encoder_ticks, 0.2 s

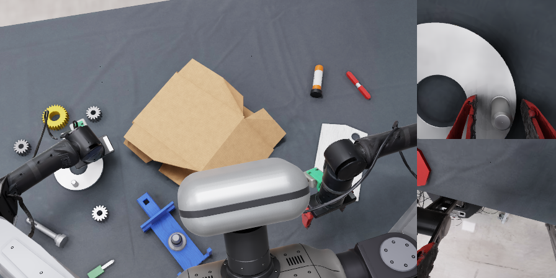R joints 25 119 -24 -2 -88 83, 154 -245 155, -29 5 -96, 21 -97 -11, 98. L joints -18 138 -81 36 72 -80, 480 291 22, 25 7 -97, 27 -96 -1, 35. Camera -26 80 1287, 36 -8 -93, -22 -98 0
2332,3406,1771,2023,1051,2991,98,1847,3617,1128,2460,2871,1139,35

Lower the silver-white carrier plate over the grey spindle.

2332,3406,1771,2023,1051,2991,98,1849,3617,1128,2462,2870,1138,0
